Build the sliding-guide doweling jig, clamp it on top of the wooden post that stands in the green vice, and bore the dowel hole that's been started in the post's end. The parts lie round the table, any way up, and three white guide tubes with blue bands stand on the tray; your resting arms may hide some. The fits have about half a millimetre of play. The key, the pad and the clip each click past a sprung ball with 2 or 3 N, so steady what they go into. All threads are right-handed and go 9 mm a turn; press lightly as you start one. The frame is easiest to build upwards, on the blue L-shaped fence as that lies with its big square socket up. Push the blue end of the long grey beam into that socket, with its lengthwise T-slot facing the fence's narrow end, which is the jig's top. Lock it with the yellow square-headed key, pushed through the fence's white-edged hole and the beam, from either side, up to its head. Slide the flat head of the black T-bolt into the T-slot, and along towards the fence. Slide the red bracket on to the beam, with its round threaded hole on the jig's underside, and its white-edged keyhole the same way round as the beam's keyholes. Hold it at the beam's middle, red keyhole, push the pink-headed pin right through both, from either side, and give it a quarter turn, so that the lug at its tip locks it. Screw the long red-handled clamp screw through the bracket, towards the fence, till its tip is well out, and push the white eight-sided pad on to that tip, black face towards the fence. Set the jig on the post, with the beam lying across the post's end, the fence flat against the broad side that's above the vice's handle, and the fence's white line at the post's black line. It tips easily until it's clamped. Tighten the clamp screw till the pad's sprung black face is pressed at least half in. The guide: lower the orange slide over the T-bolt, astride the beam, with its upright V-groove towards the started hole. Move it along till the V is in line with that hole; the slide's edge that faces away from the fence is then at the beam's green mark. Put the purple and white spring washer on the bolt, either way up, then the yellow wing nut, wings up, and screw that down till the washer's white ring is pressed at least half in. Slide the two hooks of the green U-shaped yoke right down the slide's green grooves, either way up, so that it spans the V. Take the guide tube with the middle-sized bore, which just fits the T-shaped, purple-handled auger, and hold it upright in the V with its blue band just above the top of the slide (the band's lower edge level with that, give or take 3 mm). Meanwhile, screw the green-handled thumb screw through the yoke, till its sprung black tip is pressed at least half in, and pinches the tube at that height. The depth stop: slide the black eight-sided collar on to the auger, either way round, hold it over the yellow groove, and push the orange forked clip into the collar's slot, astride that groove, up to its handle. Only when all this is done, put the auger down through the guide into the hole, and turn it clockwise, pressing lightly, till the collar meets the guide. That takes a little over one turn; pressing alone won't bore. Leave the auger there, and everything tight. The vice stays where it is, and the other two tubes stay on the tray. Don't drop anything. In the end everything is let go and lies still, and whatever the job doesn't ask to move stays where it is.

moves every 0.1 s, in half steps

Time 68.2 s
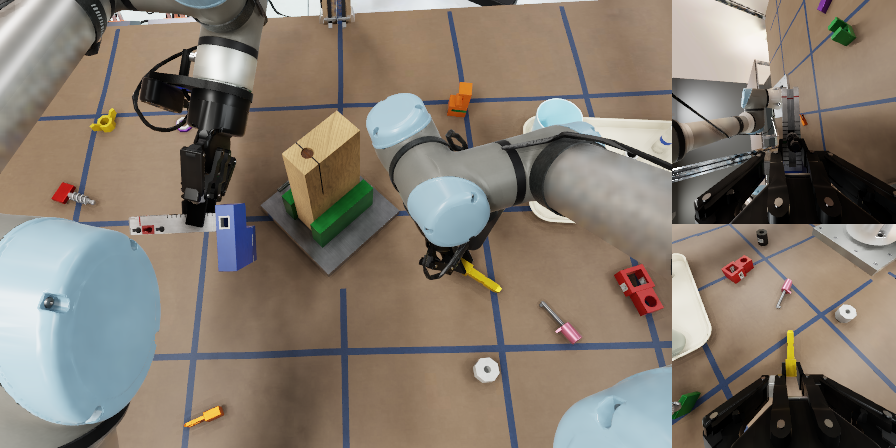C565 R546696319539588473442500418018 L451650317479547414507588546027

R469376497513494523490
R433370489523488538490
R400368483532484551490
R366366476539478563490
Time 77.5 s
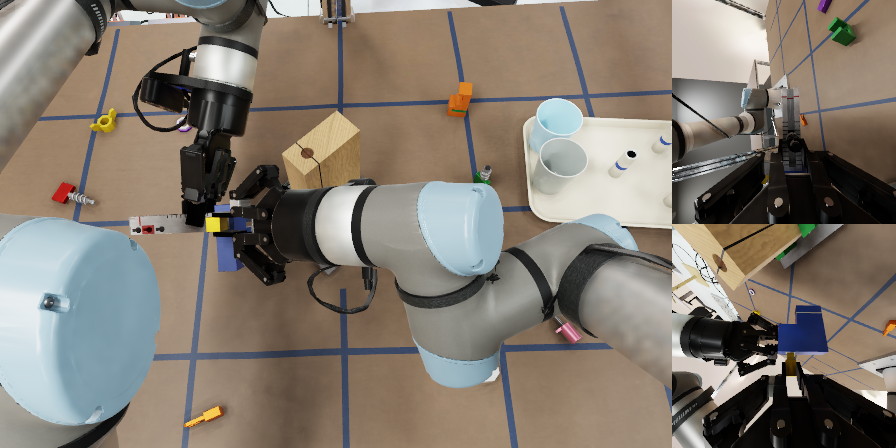C565 R461637313419552527503550413018 L451650317479547414507588546027

R502508506
R502508506
R502508506
R502508506
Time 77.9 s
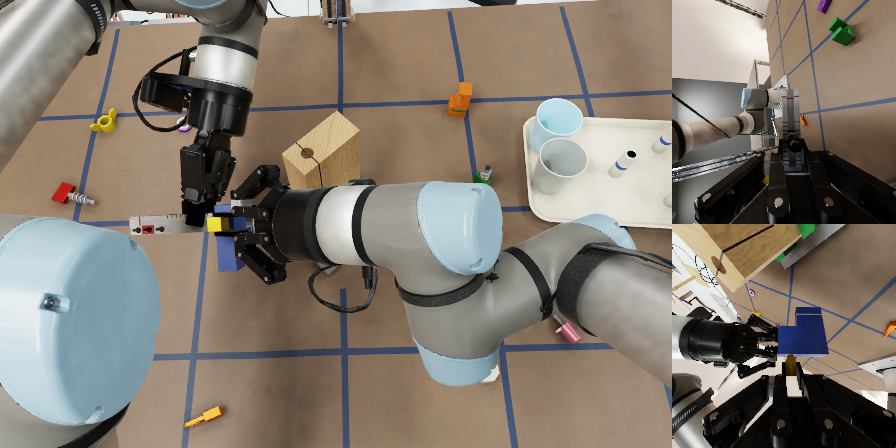C565 R462638313419552527503550413018 L451650317479547414507588546027

R501506504
R501506504
R501506504
R501506504
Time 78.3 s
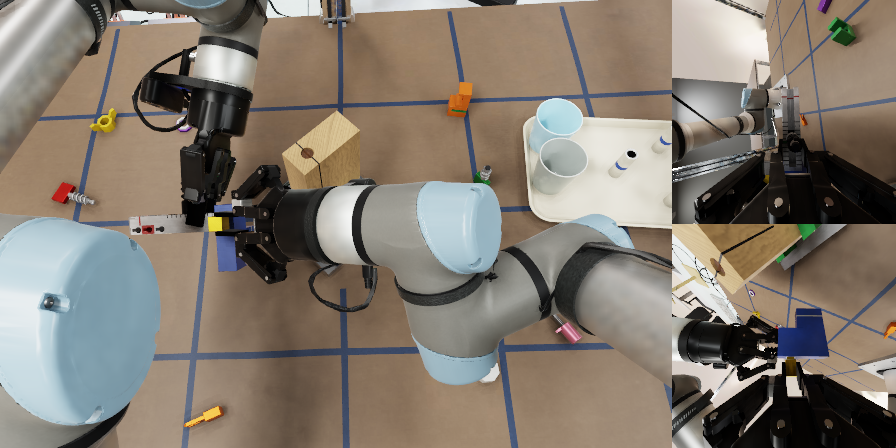C565 R462639314419552527503550413018 L451650317479547414507588546027

R501506504
R501506504
R501506504
R501506504
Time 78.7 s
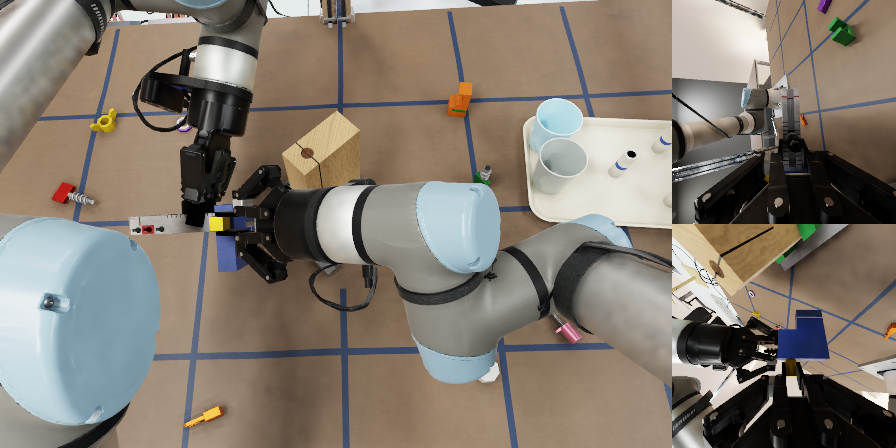C565 R462640314419552527503550413018 L451650317479547414507588546027

R501506504
R502504503
R502504503
R500500500
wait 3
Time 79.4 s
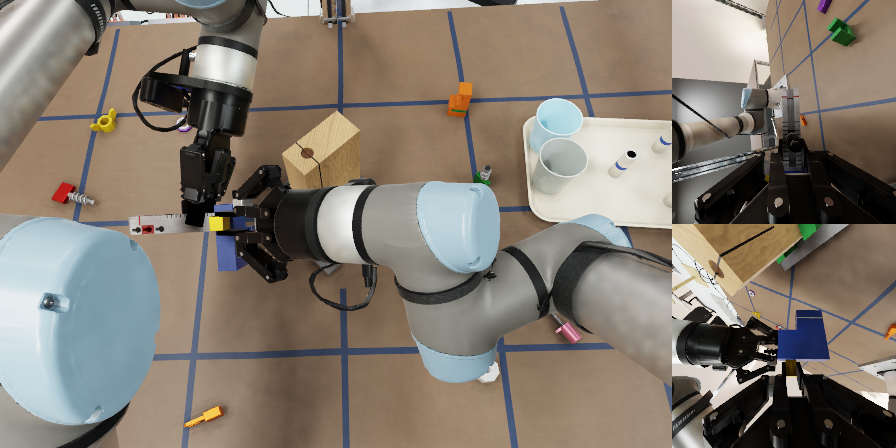C565 R462640314419552527503550413018 L451650317479547414507588547027

R500500500500500500514
R500500500500500500514
R500500500500500500514
R500500500500500500514
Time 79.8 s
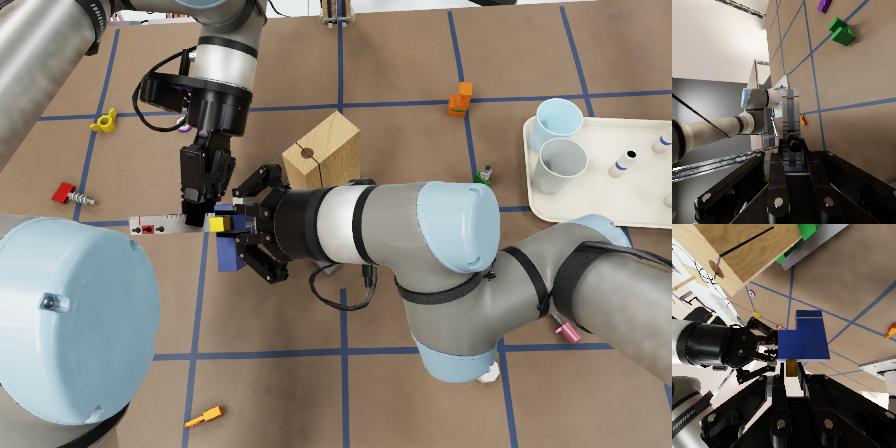C565 R462640314419552527503550413027 L451650317479547414507588546027

R500500500500500500510
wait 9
R509494496
R520488494
R548470485500500500540
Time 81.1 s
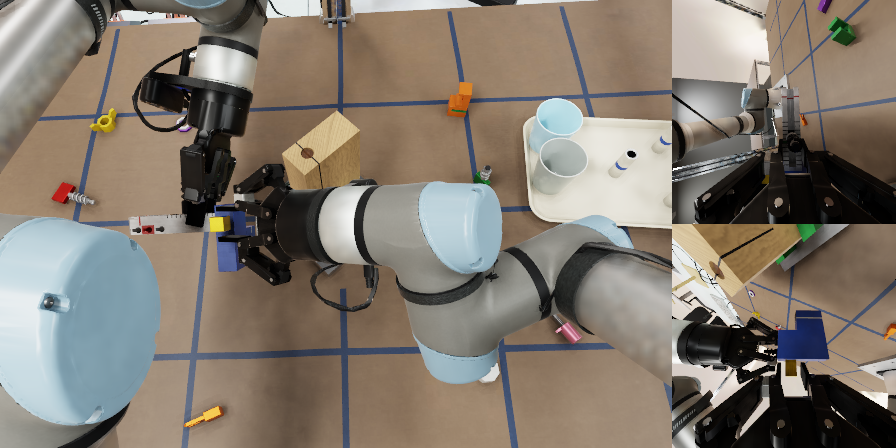C565 R462639314419552527503550413032 L451650317479547414507588546027

R574452477497502499540
R603458475479516497540
R626470476461532495540
R656502483437552492540
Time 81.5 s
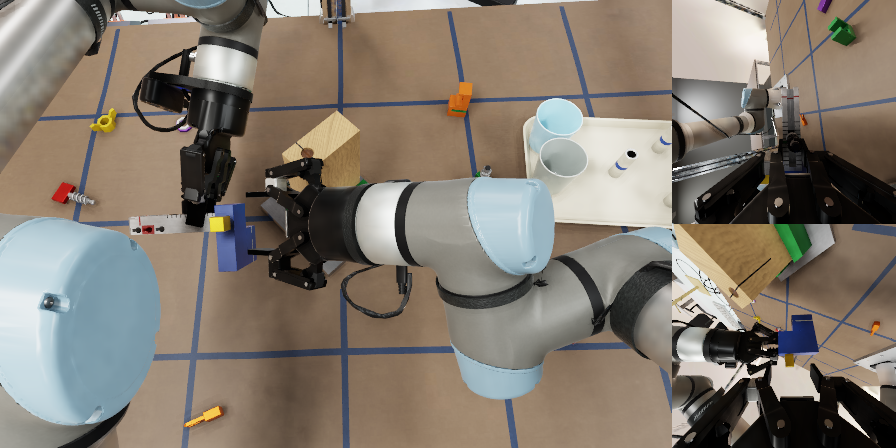C565 R474635311421555528498543410067 L451650317479547414507588546027

R681530490418568489526
R699556495405580491515 L524498501514504500490
R711570499398588491515 L548496500527510501490
R717578498395592493500 L597492498557520498490
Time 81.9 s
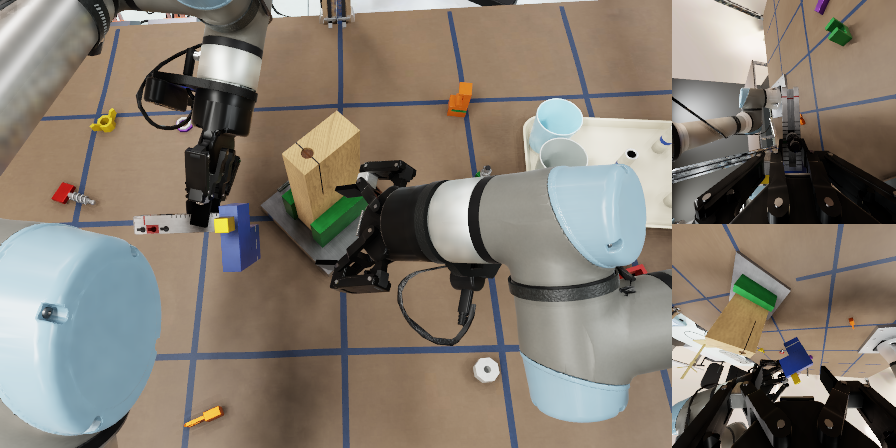C565 R496640311433569527470509405087 L453650317477551417508586551027

R720582498393594494500 L639490496582530496490
R721582497392596497500 L673488496602540490490
R721582497392596500500 L696484495613546485490
R720580498393598501500 L707482494619552476490
